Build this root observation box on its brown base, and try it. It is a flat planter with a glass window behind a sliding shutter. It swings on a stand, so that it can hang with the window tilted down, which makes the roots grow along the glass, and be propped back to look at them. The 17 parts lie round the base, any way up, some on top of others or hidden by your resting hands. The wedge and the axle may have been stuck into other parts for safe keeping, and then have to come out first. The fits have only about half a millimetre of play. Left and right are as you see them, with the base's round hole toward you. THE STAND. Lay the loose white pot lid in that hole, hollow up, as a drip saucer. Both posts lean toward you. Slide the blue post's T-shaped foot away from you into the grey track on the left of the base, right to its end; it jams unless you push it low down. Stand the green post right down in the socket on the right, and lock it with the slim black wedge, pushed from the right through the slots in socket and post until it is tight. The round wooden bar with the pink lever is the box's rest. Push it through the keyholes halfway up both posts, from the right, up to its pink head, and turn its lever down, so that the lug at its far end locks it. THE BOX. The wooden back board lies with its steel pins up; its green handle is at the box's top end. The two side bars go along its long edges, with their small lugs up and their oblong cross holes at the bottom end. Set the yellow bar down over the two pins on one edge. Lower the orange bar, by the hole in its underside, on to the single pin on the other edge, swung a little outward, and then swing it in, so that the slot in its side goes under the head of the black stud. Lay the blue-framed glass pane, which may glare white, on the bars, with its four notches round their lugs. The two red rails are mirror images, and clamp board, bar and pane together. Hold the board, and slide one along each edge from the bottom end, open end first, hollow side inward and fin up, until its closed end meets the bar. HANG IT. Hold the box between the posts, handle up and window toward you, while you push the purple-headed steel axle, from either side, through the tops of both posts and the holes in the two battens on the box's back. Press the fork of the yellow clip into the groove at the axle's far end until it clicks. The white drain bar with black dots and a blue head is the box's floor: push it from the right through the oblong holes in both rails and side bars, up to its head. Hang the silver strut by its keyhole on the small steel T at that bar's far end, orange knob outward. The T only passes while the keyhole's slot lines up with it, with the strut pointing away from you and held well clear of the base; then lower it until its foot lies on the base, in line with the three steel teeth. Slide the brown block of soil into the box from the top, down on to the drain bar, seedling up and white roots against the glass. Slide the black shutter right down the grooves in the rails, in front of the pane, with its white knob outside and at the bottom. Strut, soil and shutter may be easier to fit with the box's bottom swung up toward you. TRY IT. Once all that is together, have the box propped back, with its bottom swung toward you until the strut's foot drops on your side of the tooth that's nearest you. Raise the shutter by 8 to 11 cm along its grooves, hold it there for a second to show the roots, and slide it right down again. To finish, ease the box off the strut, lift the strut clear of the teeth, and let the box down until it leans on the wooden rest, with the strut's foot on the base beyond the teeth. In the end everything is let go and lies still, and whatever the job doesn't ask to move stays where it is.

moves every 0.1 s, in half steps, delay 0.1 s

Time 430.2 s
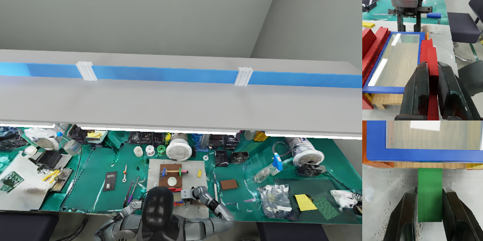C550 R513767305451587496494501600020e561711270 L483749291597522506506499400008e411722254

L516502501
L516502501
L516502501
L516502501
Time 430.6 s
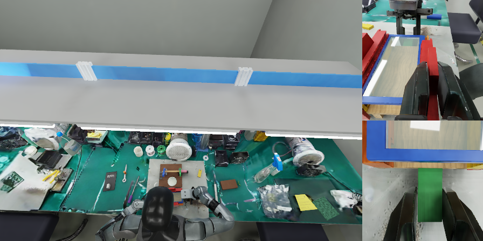C550 R513767305451587496494501600020e561711270 L486749291597522506506499400008e412724255

L512502499
L510502499
L510502499
L510502499
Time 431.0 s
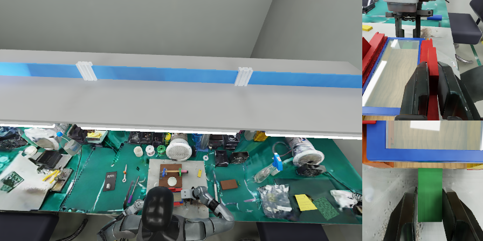C550 R513767305451587496494501600020e561711270 L488749291597522506506499400008e413725255

L510502499
L508502499
L508502499
L504502500
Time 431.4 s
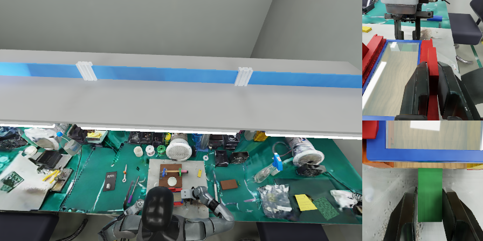C550 R513767305451587496494501600020e561711270 L490749291597522506506499400008e414726256

L504502500498500500492
L506502499
L508502499
L508502499
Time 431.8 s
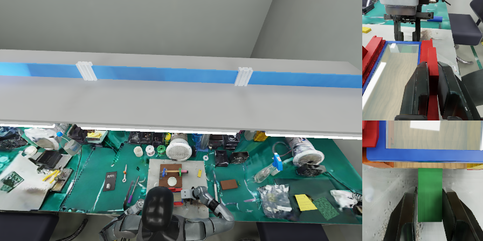C550 R513767305451587496494501600020e561711270 L491749292597522506506499400008e414727256

L506502499
L506502499
L506502499
L506502499
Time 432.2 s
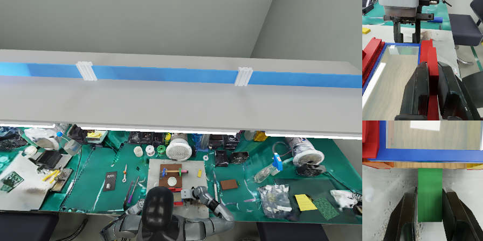C550 R513767305451587496494501600020e561711270 L493749292597522506506499400008e415728257

L506500499
L504500500
hold
hold
